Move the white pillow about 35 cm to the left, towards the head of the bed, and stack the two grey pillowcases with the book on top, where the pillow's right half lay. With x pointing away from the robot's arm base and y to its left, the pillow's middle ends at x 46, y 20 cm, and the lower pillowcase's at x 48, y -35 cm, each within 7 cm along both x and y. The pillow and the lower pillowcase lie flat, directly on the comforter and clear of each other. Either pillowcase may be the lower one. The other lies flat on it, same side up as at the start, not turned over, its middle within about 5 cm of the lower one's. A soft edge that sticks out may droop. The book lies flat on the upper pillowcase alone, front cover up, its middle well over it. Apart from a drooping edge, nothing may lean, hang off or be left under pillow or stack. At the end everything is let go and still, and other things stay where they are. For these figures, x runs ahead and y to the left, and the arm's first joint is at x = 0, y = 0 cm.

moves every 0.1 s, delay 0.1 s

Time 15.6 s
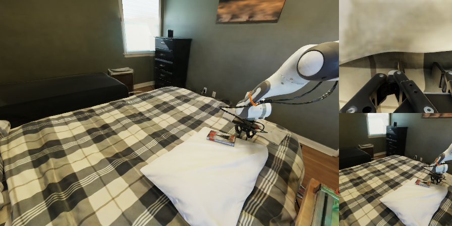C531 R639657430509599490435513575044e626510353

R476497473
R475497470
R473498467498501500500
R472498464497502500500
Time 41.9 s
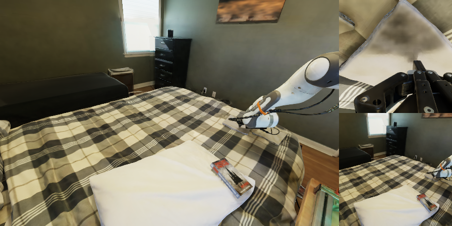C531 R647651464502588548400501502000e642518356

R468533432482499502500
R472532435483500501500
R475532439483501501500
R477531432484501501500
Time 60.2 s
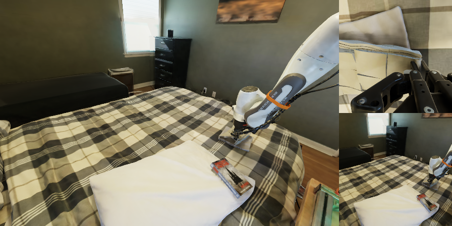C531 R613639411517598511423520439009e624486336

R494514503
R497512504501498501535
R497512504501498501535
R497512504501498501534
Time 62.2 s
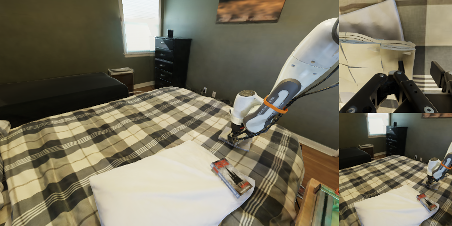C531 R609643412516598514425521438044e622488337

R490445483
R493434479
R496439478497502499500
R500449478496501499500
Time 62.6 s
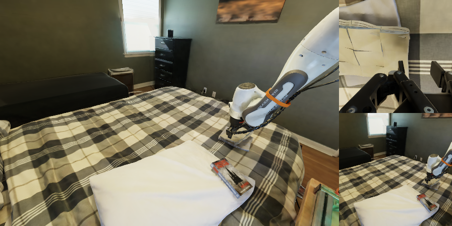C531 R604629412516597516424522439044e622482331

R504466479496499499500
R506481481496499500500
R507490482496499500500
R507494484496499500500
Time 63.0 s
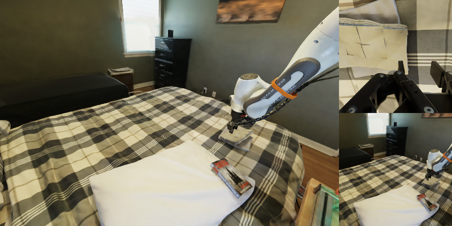C531 R604623410516597516423523440044e624477325

R505494486496499500500
R504493487496499500500
R504492488496499500500
R504492488496499500500
R504492488496498500500
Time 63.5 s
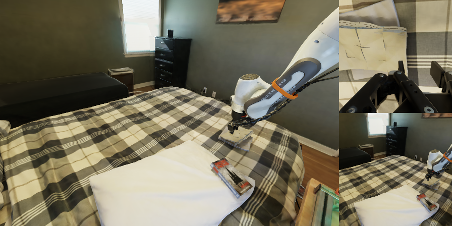C531 R604623410516597515423522440044e624477325

R504492488496498500500
R504492488496499500500
R504492488497499500500
R504492488497499500500
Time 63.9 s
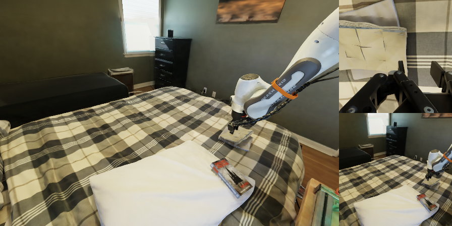C531 R604623410516597515423522440044e624477325

R504492488497499500500
R504492488497499500500
R504492488497499500500
R504492488497499500500
R504492489497499500500
R503493491
R502495495
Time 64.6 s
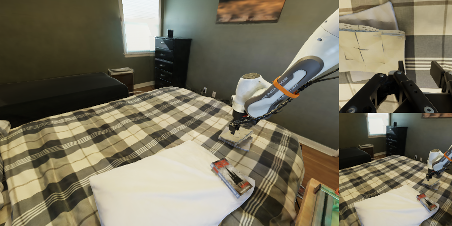C531 R605621408516598513424521439044e625476324

R501498496
R501500498
hold
hold
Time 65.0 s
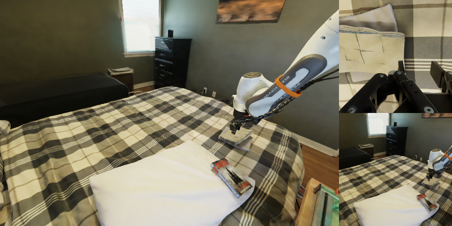C531 R605621407516598513424521438044e625475323

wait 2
R506502500501500502500
R512505501503500505500
R528511504508500512500
R542517507513500519500
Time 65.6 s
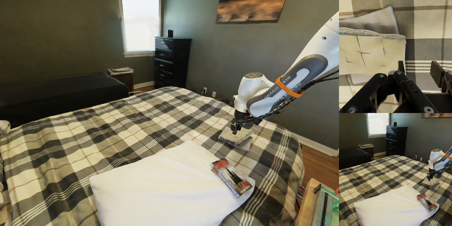C531 R608622407513598515423519439044e629475323

R556522508516500524500
R546519506514500519500
R543521506513500519500
R526517507512500516500
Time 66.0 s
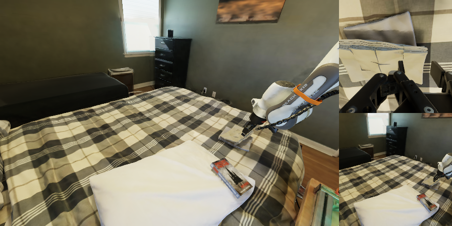C531 R624626408496597526420513441044e640477326

R530521511515499521500
R541526514518499526500
R538534515517499524500e614570513
R534541518516500522500e605578512
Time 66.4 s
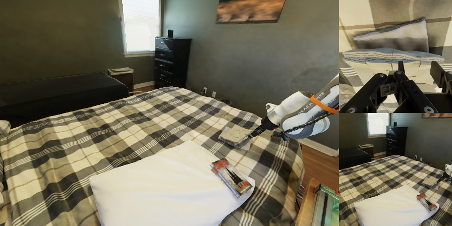C531 R635630408482592536419507442044e659484329

R515547522512500517500
R495550525508500512500
R478540528506499508500
R474529529504499505500
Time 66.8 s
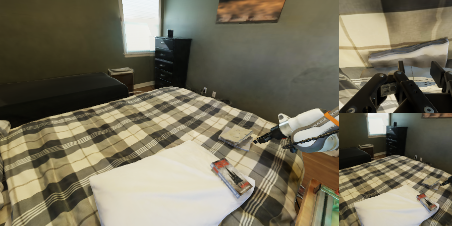C531 R644641410470585544418500443044e680499331

R478518528503499503500
R483511526503500501500
R486504524
R486500521
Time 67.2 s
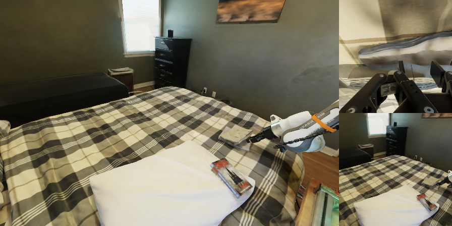C531 R638645418467583545419500442044e680506337

R485499520
R485499520
R484502520
R483506521
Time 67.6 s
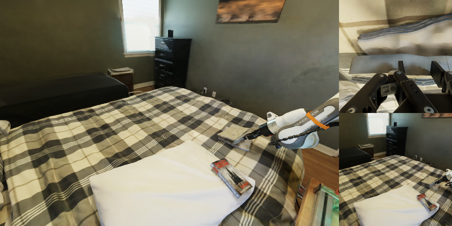C531 R635643422467582547419501441044e678506338

R483510521
R482513522
R486504516498502502500
R490495510498502502500
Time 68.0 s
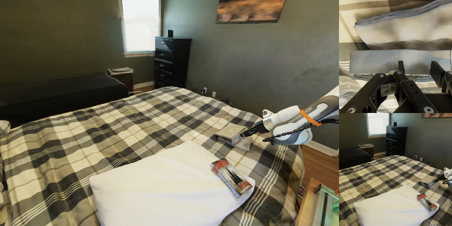C531 R631642428467582547419502441044e675506340

R496486502497506503500
R501479496495510503500
R504481493489523505500
R503486490484533507500
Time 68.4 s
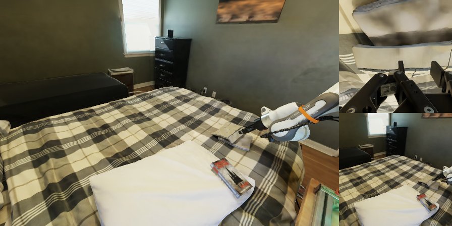C531 R631638430468582548416499446044e673504340

R500490489481540508500
R497492489480543508500
R498493490479544508500
R501493491479545508500
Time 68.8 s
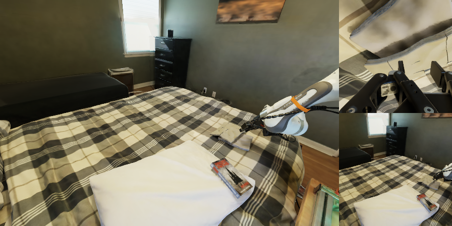C531 R631636428479588542402483487044e661495339

R504493492480546508500
R505493494480547508500
R504494496481547507500
R503494499481547507500
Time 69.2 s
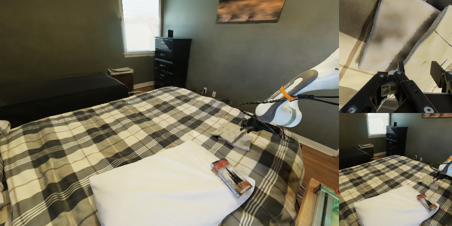C531 R632634426486594531407477529044e650489338

R502495501482544507500
R502496502483542507500
R502498503487533505500
R503500503490525503500e482502503
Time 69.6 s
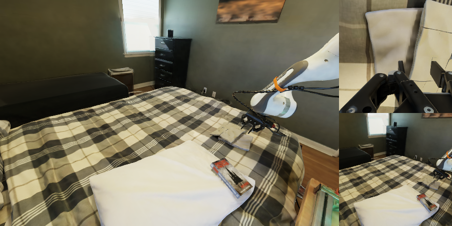C531 R632632424489598518429479568044e641485336

R503502503494516501500
R501503503497510500500
R500503504498506499500
R501503503499504499500
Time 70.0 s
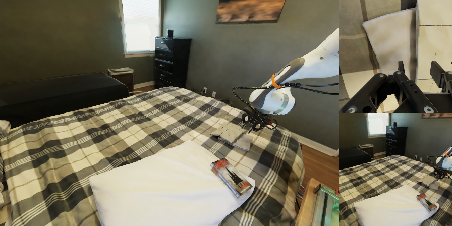C531 R633632424489598514441482578044e638485336

R501503504499504499500
R501502504499503499500
R501502504499503499500
R501503504499503499500
R501503504499503499500
R501503504499503499500
R501503504499503499500
R501503504499503499500
R500503504
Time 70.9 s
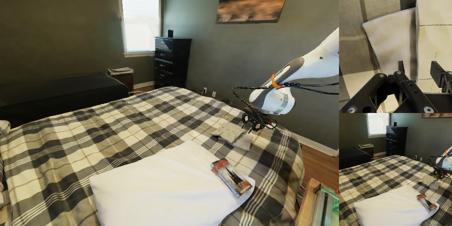C531 R633632424489598514442482580044e637485336

R500503503
R500504502
R501504501
R501504501
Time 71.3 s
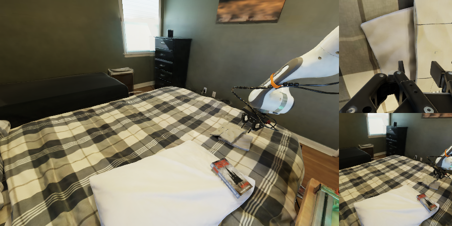C531 R632631425490599514444483581044e636485336

R501503501
R501503501
R501502501
R501502501
R501502501
R500502501
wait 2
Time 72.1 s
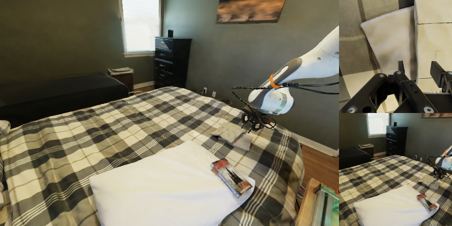C531 R633632425490599513444483581044e636486337

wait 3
R498503501
R497506502
R492514506500498500494
R488522510500497500494
R487529511501497500494
